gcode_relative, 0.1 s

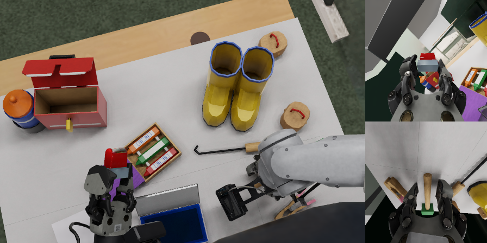R 287 -177 18, 1 0 -100, 98 18 1, 46. L 360 117 220, 89 -33 32, 1 -68 -74, 48. Camera 193 38 1048, 26 -7 -96, -28 -96 0

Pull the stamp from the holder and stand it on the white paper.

T1 G91 G1 X1.7 Y0.7 Z11.0 A0.2 B-0.1 C-0.1 S45.8
T2 G91 G1 X0.0 Y0.0 Z0.0 A0.0 B0.0 C0.0 S4.5
